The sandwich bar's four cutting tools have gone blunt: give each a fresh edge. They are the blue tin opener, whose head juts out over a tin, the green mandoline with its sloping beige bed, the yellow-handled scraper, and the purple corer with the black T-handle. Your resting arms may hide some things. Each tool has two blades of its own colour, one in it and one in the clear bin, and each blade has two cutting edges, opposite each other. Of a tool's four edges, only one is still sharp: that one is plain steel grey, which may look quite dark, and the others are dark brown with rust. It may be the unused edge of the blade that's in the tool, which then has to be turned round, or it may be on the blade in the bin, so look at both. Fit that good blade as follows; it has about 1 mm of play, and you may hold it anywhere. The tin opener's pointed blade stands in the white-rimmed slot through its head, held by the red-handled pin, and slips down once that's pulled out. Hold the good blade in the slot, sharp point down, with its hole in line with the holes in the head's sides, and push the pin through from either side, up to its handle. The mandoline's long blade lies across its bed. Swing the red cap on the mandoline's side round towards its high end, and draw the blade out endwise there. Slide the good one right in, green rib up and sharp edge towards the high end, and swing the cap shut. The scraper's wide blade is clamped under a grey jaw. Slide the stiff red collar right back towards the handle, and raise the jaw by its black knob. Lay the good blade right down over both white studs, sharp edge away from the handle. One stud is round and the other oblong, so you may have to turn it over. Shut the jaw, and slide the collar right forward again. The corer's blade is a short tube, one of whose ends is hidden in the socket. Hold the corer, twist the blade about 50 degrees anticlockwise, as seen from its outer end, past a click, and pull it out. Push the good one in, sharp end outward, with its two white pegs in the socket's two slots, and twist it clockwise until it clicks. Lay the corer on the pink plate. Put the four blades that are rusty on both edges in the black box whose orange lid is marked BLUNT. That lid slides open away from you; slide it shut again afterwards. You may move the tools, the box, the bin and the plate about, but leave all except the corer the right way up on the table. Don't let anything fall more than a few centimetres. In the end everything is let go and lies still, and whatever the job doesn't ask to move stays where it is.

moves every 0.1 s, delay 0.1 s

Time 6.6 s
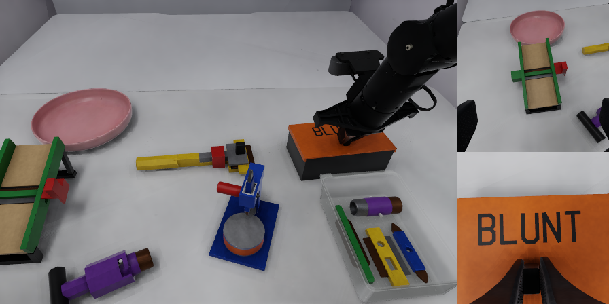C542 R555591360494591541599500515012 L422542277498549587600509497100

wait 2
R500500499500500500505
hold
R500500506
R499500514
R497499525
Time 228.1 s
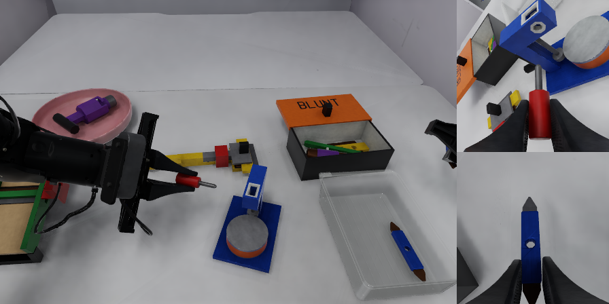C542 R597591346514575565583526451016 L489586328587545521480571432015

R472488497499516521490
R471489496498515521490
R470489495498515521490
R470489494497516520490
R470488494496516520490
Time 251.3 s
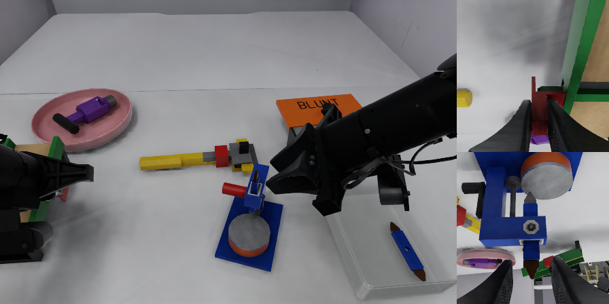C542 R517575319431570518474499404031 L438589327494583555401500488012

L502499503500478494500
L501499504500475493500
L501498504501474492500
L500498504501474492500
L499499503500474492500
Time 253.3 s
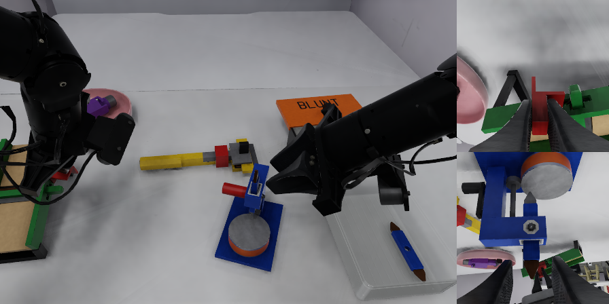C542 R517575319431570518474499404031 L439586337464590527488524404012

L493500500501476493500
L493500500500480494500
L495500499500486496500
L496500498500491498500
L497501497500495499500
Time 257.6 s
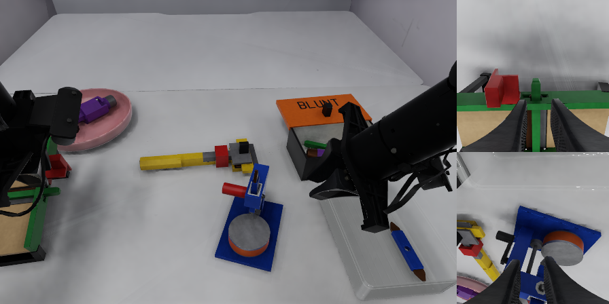C542 R533582321456586525499528404018 L437582326495597523515523404019

R530506515515490481500 L499503500
R528503516515490482500 L499503500
R527502517515489482500 L498503499
R525499518515489483500 L498503500
R523498518515488483500 L499502500
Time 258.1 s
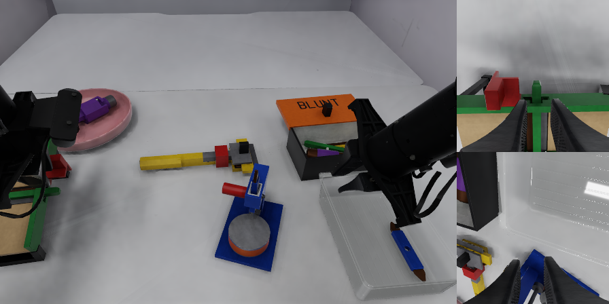C542 R544585327473589536521542412018 L437582326495597524515524404019

R520496519515487483500
R519494519515487484500
R516492519515486484500
R513491519515485485500
R510490519515484485500
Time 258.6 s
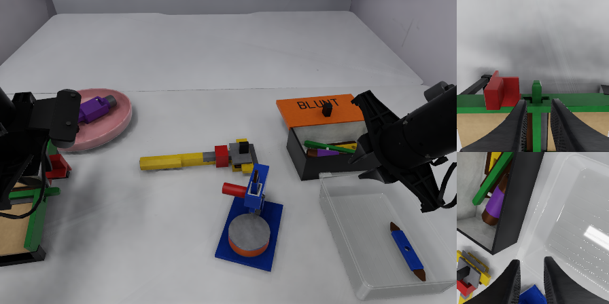C542 R552583333485586548547549427018 L437583327496597524515525404019

R507489519515483486500
R504489518514482486500
R501489517514482487500
R499489516514481487500
R497489515513481487500
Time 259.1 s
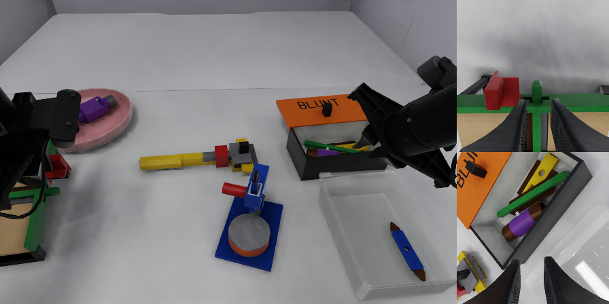C542 R555580340488579560570550448018 L437583327496597524515525404019

R496489515513480486500
R496489514513481486500
R495489515513481486500
R495489514513481485500
R494489514514482485500
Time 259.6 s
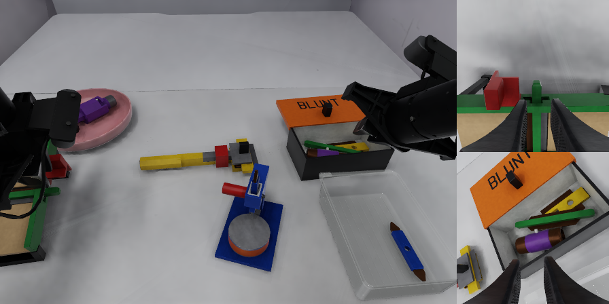C542 R555575345485572568588541475018 L437583327496597524515525404019

R494488515514482484500
R494488516515483484500
R494488516515485485500
R494487516515486485500
R493488514514485485500
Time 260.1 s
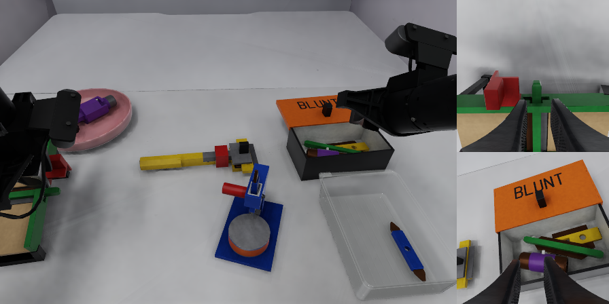C542 R553572350481564575597524504018 L437583327496597524515525404019

R491488512514484485500
R488488512514482486500
R485489510514481486500
R483490508513480486500
R481491506512480487500
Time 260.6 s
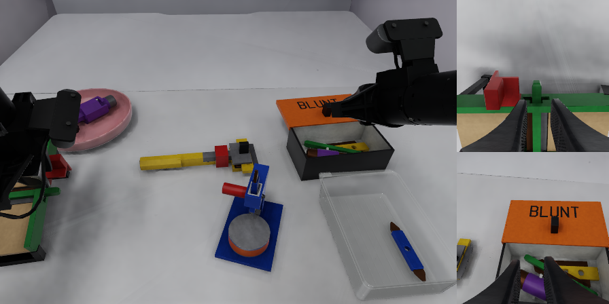C542 R551568353476556579596504526018 L437583327496597524515525404019

R480492505511479488500
R479493503511479489500
R477493502511478490500
R476495500510478490500
R475496498510478490500
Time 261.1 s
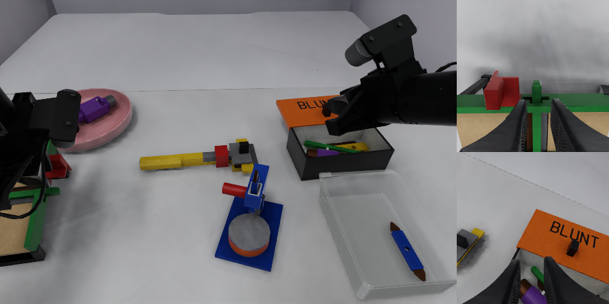C542 R544567353462551577583482553018 L437583327496597524515525404019

R475498495509477491500
R475500493508477491500
R476502491507476491500
R477503490506477492500
R483501493504483496500
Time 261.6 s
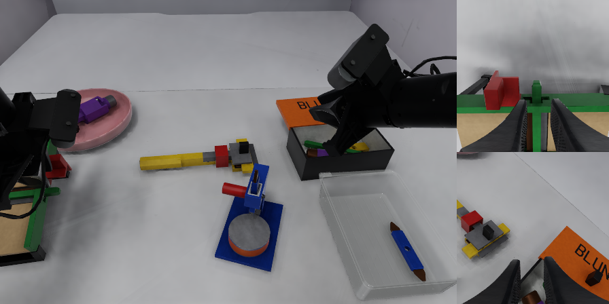C542 R535569350448551568560465572018 L437583327496597524515525404019

R485502493503486497500
R487502494502488498500
R488502494502488498500
R489502494502489498500
R491500497502492500500
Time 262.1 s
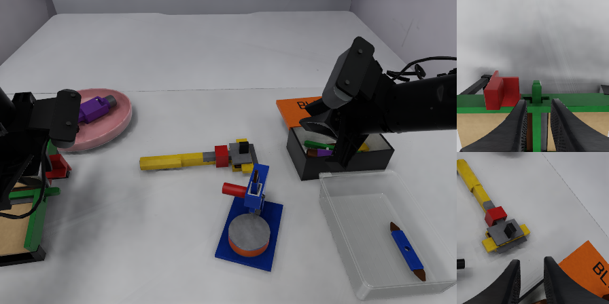C542 R531571347440554559543459581018 L437583327496597524515525404019

R491500497501493500500
R491501497501492500500
R491502496501491499500
R492501496501492500500
R493499498501495501500
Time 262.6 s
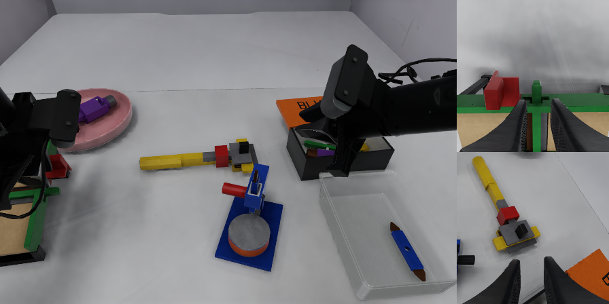C542 R530572345437555555535458583018 L437583327496597524515525404019

R495498500501497501500
R495497501
R495497501
R495497501
R496498500
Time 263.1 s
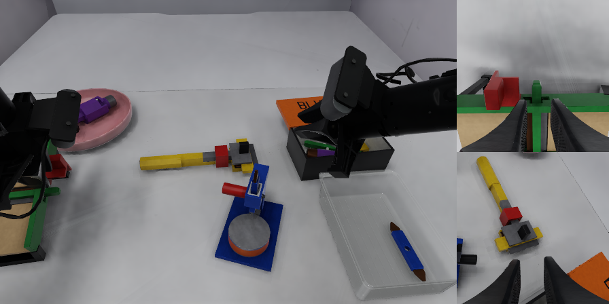C542 R529573345436555553533457584018 L437583327496597524515525404019

R497499499
R498500499
hold
hold
hold
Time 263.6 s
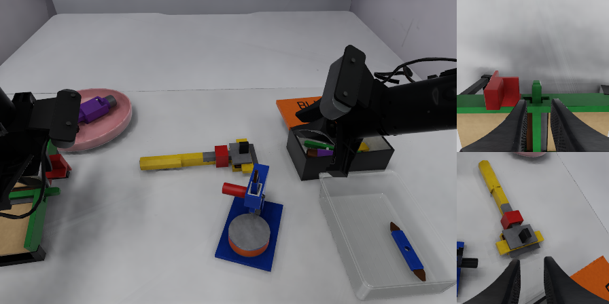C542 R528572345434554552532457585018 L437583326496597524515525404019

hold
L500502500
L500505501
L500508502
L500510503
L500508503
L500508503
L500508503500500499500
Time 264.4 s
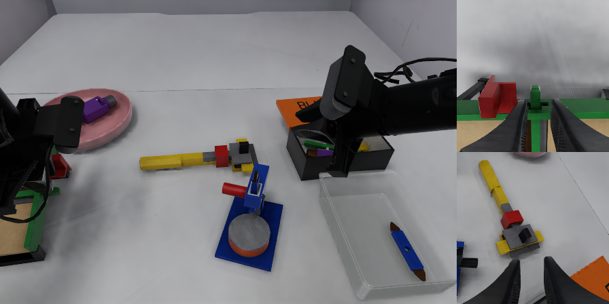C542 R528572345434554552532457585018 L437586327496597524515524404019

L500509503
L500509503
L500508502
L500506502
L500503501
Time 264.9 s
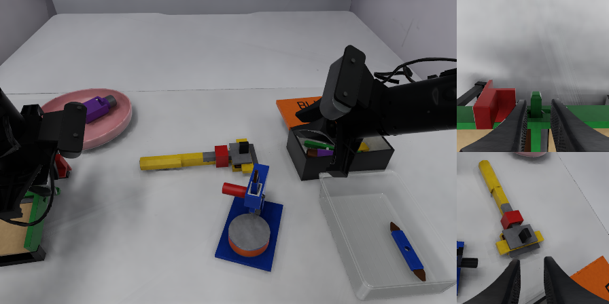C542 R528572345434554552532457585018 L437589328497597524516524404019

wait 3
L500502501
L500504501
L500506502
L500507502
L499508502
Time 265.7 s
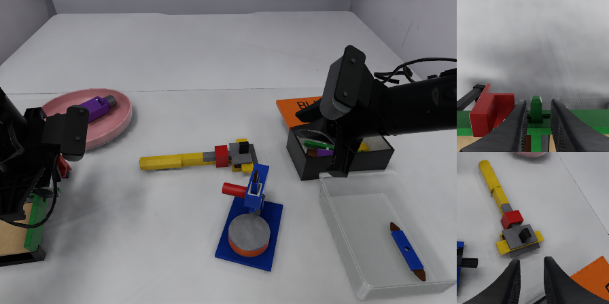C542 R528572345434554552532457585018 L437590328497597524515524404019

L499509503
L499506502
L499506502
L499506502
L499506502
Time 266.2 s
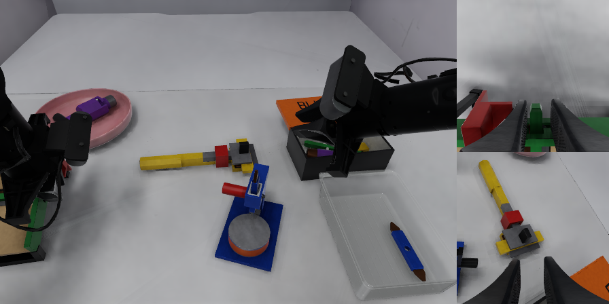C542 R528572345434554552532457585018 L437593329497597524516524404019

L499505502
L499503502
L499502501
hold
hold
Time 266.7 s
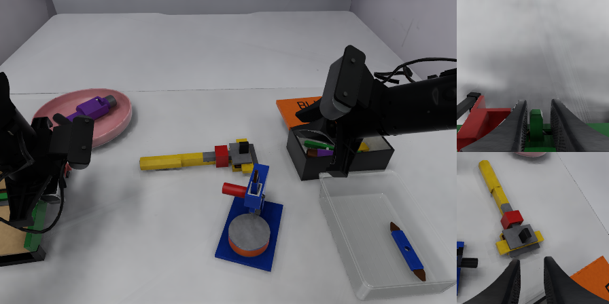C542 R528572345434554552532457585018 L437595329497597524516524404019

hold
hold
L499500500501501500482
L499500500501500500482
L500500500500500500491
L500500500500500500492
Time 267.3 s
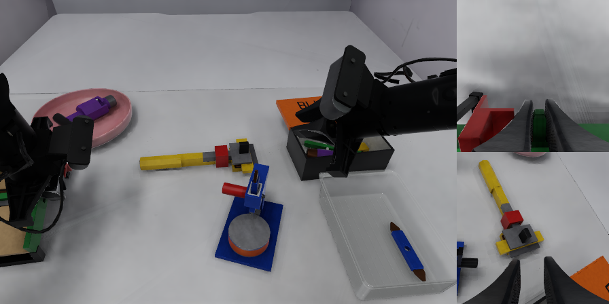C542 R528572345434554552532457585018 L437595329497597524515524404009

L500500500500500500492
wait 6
L502500500
L504499500
L506499500
L509499501
L515499501
L520499502
L526499503
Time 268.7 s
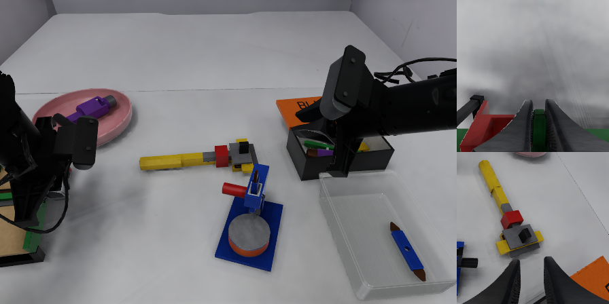C542 R528572345434554552532457585018 L439595330497597525515525404009

L530498504
L533498505
L533498505499501500492
L533498505
L533497505
